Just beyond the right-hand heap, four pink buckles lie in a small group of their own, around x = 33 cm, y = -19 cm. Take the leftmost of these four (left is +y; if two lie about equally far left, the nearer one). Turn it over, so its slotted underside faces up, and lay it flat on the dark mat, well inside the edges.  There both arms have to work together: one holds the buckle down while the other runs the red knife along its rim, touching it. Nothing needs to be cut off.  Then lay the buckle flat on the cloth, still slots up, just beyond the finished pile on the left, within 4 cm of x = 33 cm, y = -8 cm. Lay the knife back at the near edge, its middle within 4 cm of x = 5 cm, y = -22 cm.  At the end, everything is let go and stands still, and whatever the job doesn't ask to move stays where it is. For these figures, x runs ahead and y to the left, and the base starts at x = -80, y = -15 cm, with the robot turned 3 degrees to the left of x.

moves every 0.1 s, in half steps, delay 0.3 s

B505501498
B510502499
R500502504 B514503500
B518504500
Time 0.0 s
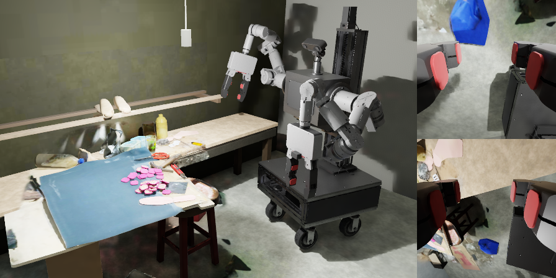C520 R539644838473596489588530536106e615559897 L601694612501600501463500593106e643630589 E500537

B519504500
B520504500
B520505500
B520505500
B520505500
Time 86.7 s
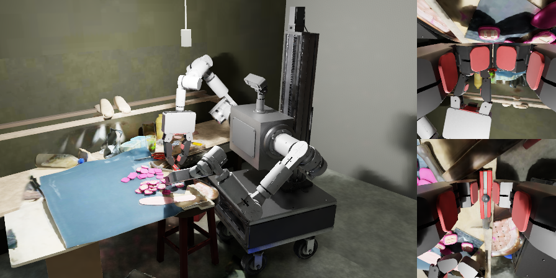C520 R455705711491599495588511546046e496579775 L464706662471550581406500467001e545697573 E500537

R500504500500500500509
R498506499
R498506499501500498505
R500506500
R500506500
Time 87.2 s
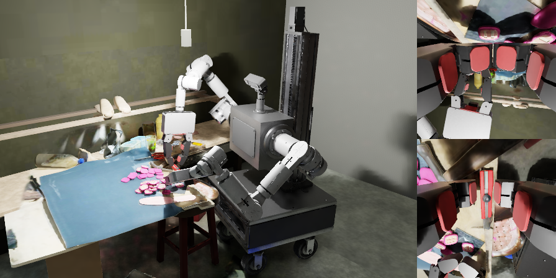C520 R455705710490599495588511546049e495579775 L464706662471550581406500467001e545697573 E500537

R498506499500500500509
R498506499
R498504499
R500504500500500500511
R500506500
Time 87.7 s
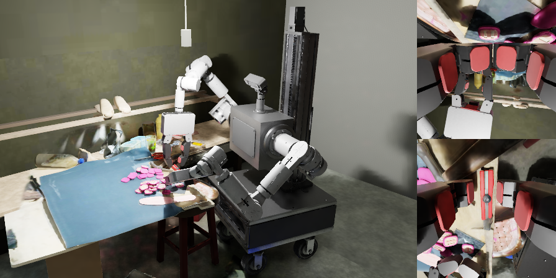C520 R455707710491599495588510546049e494579775 L464706662471550581406500467001e545697573 E500537

R500506500
R500506500500500500507
R500506500
R500506500500500500507
R500504500
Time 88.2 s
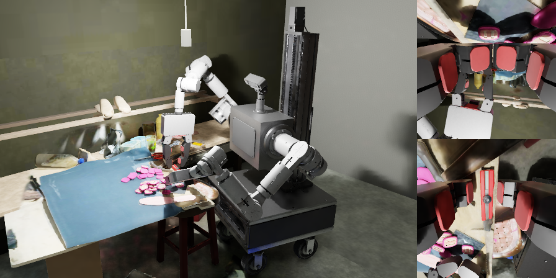C520 R454708710491599495588510546050e494580774 L464706662471550581406500467001e545697573 E500537

R500504500
R500506500500500500509
R500506500
R500506500
R500506500
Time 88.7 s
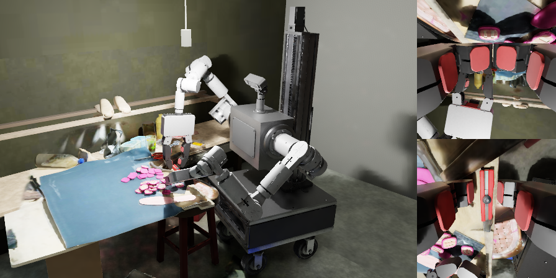C520 R455709710491599495588510546055e494580774 L464706662471550581406500467001e545697573 E500537

R499508502
R500500500
R500500500
hold
hold
